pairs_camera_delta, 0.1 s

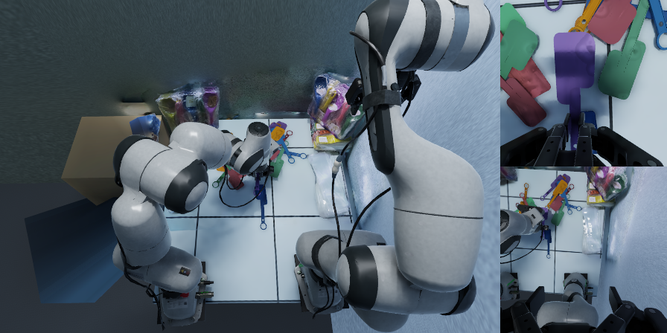R 299 -135 719, 1 48 88, 100 -7 3, 90. L 33 47 1252, 2 48 88, 100 4 -4, 15. Camera 1183, -1 -48 -88

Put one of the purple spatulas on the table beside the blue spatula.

R: position x=+0 y=+0 z=+0 rotation rx=+0.0 ry=+0.1 rz=+0.0 | L: position x=+47 y=+45 z=-35 rotation rx=-1.2 ry=-2.5 rz=-3.2 grip=-15
